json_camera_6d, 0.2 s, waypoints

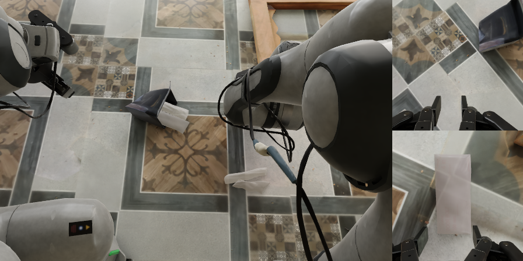R 183 -30 943, -5 36 93, 91 -36 19, 68. L -325 -102 761, 10 26 96, 76 60 -24, 33. Camera 862, 3 -41 -91
{"right": {"position": [0.183, -0.030, 0.943], "rotation": [-0.405, -0.859, 0.313, 0.913, -0.361, 0.192], "gripper": 0.068}, "left": {"position": [-0.325, -0.102, 0.761], "rotation": [0.638, -0.758, 0.138, 0.764, 0.599, -0.241], "gripper": 0.033}}

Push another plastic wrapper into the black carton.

{"right": {"position": [0.184, -0.032, 0.949], "rotation": [-0.409, -0.857, 0.314, 0.911, -0.362, 0.199], "gripper": 0.069}, "left": {"position": [-0.325, -0.102, 0.761], "rotation": [0.638, -0.758, 0.137, 0.764, 0.599, -0.242], "gripper": 0.032}}
